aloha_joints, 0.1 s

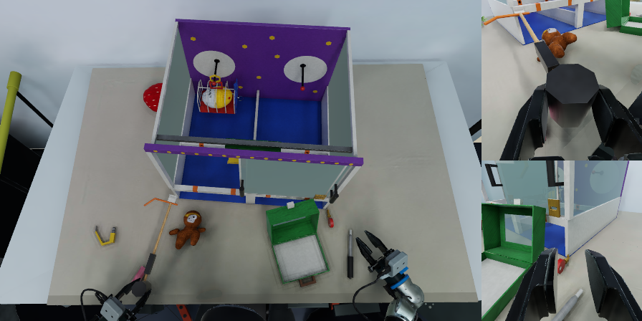R joints 6 -61 -3 30 73 -24 72, 239 -329 103, 85 53 -1, 53 -85 0, 29. L joints 50 39 32 1 -49 -33 -66, 130 264 65, 75 -62 -21, -64 -76 -4, 38. Camera 75 -10 1044, 39 1 -92, -2 -100 -1
[0.874, 0.676, 0.557, 0.015, -0.861, -0.571, -1.155, 0.46, 0.111, -1.062, -0.052, 0.521, 1.265, -0.412, 1.250, 0.36]

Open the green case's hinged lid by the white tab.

[0.878, 0.664, 0.566, -0.008, -0.840, -0.499, -0.974, 0.00, 0.111, -1.062, -0.052, 0.521, 1.265, -0.412, 1.250, 0.37]
